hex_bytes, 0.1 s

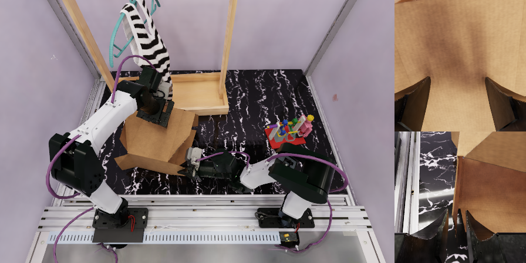R -76 764 278, -96 21 16, 16 -2 99, 24. L -170 694 452, 14 92 36, 93 -1 -36, 77. Camera 853, -1 86 51, 100 2 0

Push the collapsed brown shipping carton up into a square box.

8027F87E2800800800BAD8008008008008008001CA
